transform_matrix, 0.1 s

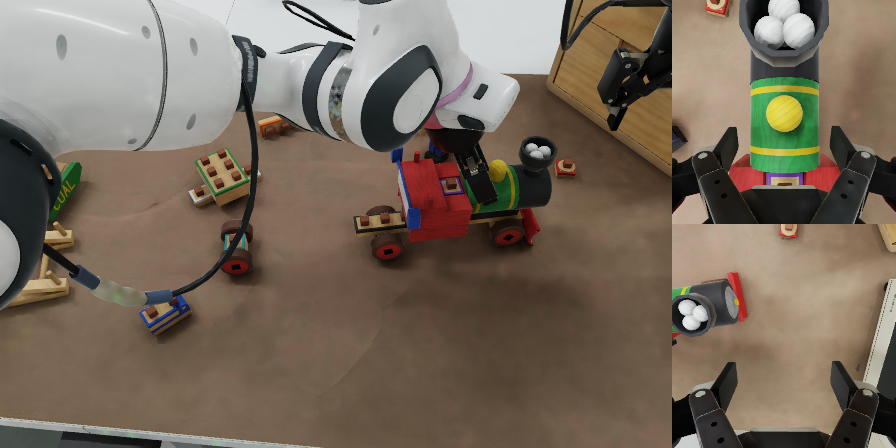R 519 -322 251, 0 -1 -100, 5 -100 1, 80. L 530 -145 126, 9 -42 -90, -98 -20 -1, 81. Camera -7 -2 703, 61 9 -79, 9 -100 -4
right matrix: 0.999 0.055 0.000 0.519 0.055 -0.998 -0.010 -0.322 -0.001 0.010 -1.000 0.251; gripper: 0.080
left matrix: 0.174 -0.980 0.093 0.530 -0.885 -0.197 -0.422 -0.145 0.432 -0.009 -0.902 0.126; gripper: 0.081

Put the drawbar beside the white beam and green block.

right matrix: 0.999 0.053 0.000 0.518 0.053 -0.999 -0.011 -0.322 -0.001 0.011 -1.000 0.251
left matrix: 0.193 -0.975 0.110 0.532 -0.884 -0.221 -0.411 -0.142 0.425 -0.018 -0.905 0.191
